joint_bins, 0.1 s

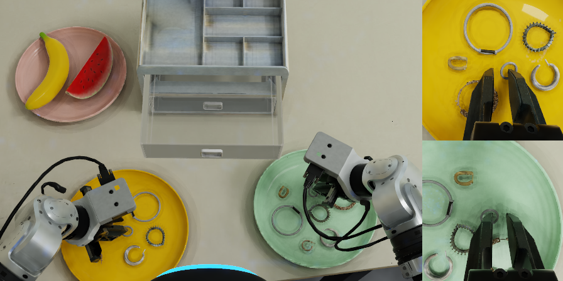R joints -27 -53 25 4 9 43 62, 304 -168 22, 25 45 -86, 87 -49 0, 14. L joints -14 61 -24 -26 -17 54 -51, 230 150 20, 21 -45 -87, -90 -44 1, 16. Camera -1 -2 874, 41 1 -91, 2 -100 0

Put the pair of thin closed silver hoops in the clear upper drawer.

128 128 128 128 128 128 128 43 128 128 128 128 128 128 128 44
